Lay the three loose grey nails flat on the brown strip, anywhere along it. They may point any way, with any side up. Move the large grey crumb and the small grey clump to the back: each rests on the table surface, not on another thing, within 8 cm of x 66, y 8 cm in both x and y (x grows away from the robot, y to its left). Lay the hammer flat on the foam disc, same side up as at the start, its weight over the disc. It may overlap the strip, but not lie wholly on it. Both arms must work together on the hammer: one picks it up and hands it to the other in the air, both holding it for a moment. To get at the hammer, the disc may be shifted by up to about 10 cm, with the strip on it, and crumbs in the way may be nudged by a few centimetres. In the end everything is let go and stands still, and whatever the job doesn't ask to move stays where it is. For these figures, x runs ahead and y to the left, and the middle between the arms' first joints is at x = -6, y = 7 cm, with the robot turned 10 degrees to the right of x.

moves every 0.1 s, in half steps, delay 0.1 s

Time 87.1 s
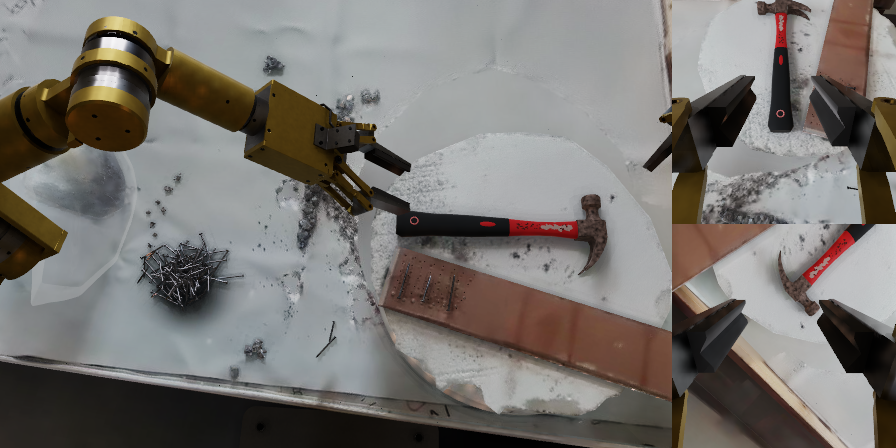C568 R597653323490599491433500575059e643591287 L515662328571570496495500400046e389622310

hold
hold
hold
hold
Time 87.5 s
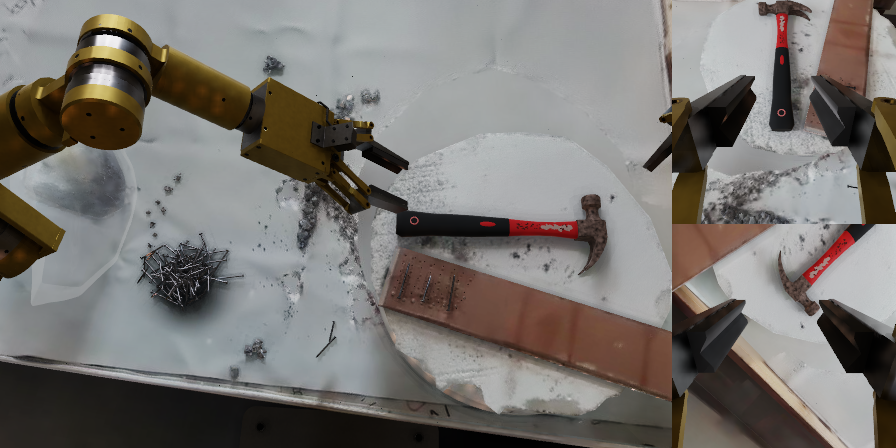C568 R597653323490599491433500575059e643592287 L515662328571570496495500400046e388621310

hold
hold
hold
hold
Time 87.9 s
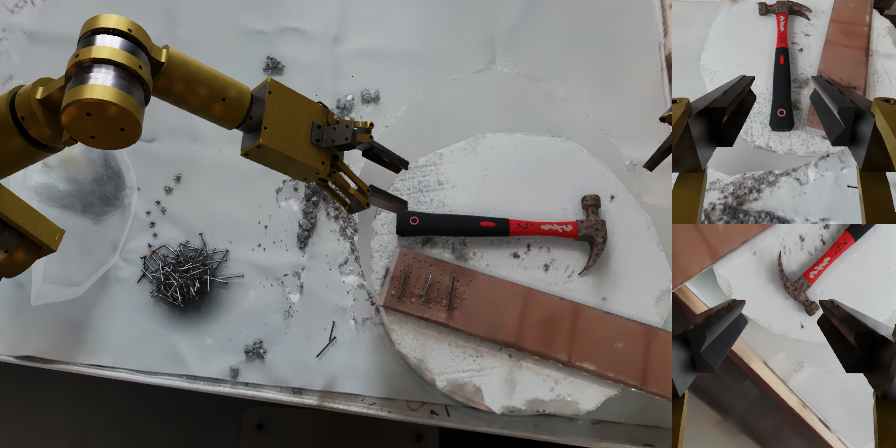C568 R597653323490599491433500575059e643592287 L515662328571570496495500400046e388621310

hold
hold
hold
hold
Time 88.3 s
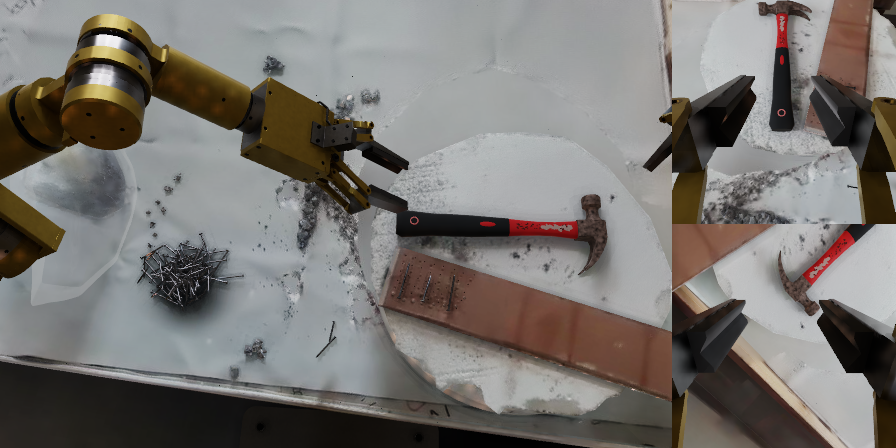C568 R597653323490599491433500575059e643592287 L515662328571570496495500400046e388621310

done
